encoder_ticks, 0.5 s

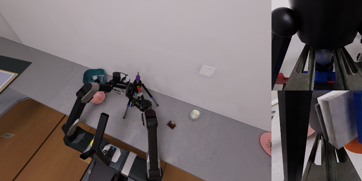R joints 29 137 -64 -80 44 20, 413 37 159, 27 96 5, 91 -24 -35, 0. L joints -23 127 -89 -29 -47 11, 472 -4 237, 29 -95 -12, -96 -29 -1, 20. Camera -161 -277 1152, 54 24 -81, 41 -91 0
2377,3610,1315,1141,2553,2277,0,1782,3492,1032,1715,1515,2176,20

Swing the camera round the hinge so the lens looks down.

2380,3643,1311,1111,2544,2277,0,1781,3493,1024,1742,1518,2184,0
